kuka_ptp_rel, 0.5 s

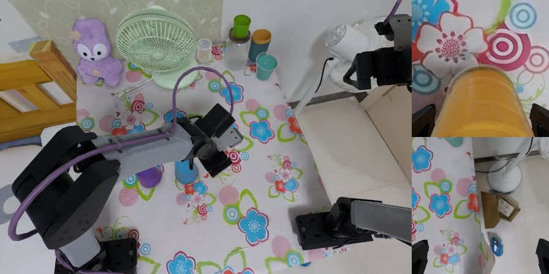R joints -12 75 90 -80 -7 -11, 275 -350 315, 45 4 -89, 1 -100 -3, 89. L joints -53 110 67 -28 4 11, 236 -23 47, 14 -29 -95, -90 -43 0, 78. Camera -7 35 715, 42 -5 -91, -12 -99 0

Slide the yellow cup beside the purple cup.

R: GRIP(89.1)
L: PTP_REL {A1 -0.08, A2 -0.07, A3 -0.19, A4 0.11, A5 0.31, A6 0.34}
L: GRIP(67.5)
